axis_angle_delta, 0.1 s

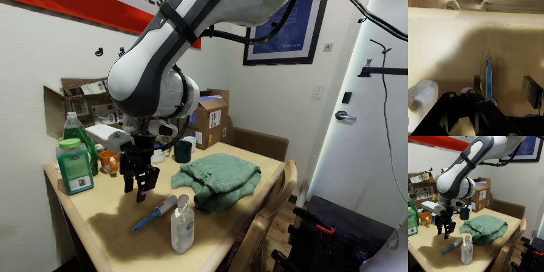R 548 255 130, -2 21 -98, 100 8 0, 52. Camera 189 407 424, 61 -72 -33, -75 -66 5

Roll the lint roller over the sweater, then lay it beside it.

position: 0.1 -0.2 -0.1; rotation: -0.76 -0.12 0.64 0.4; gripper: 5.1
